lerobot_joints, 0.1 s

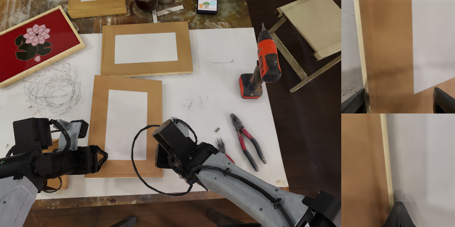R joints 42 95 47 -19 -7 50, 243 11 19, 21 34 -92, -8 -93 -36, 0. L joints 10 73 43 -48 22 9, 241 209 76, 25 -34 -91, -6 -94 33, 66. Camera 132 0 702, 34 -2 -94, -5 -100 0
{"right_j1.pos": 41.6, "right_j2.pos": 94.6, "right_j3.pos": 46.6, "right_j4.pos": -19.3, "right_j5.pos": -6.6, "right_j6.pos": 49.7, "right_grip.pos": 0, "left_j1.pos": 10.2, "left_j2.pos": 73.3, "left_j3.pos": 42.8, "left_j4.pos": -47.6, "left_j5.pos": 22.1, "left_j6.pos": 8.5, "left_grip.pos": 67}

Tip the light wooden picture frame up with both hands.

{"right_j1.pos": 42.9, "right_j2.pos": 95.6, "right_j3.pos": 46.7, "right_j4.pos": -17.6, "right_j5.pos": -14.0, "right_j6.pos": 48.9, "right_grip.pos": 0, "left_j1.pos": 5.2, "left_j2.pos": 68.3, "left_j3.pos": 46.8, "left_j4.pos": -52.9, "left_j5.pos": 31.0, "left_j6.pos": 3.0, "left_grip.pos": 66}
